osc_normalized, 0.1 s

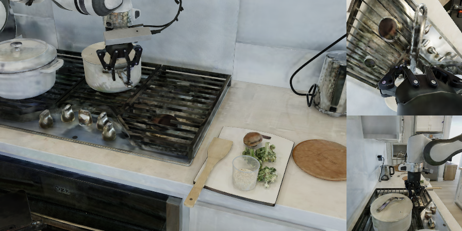R 553 336 140, -1 -1 -100, -99 11 1, 42. Camera 198 -799 724, 36 77 -53, 90 -43 0

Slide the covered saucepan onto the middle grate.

[0.000, 0.001, 0.080, 0.000, 0.000, 0.000, 0.02]
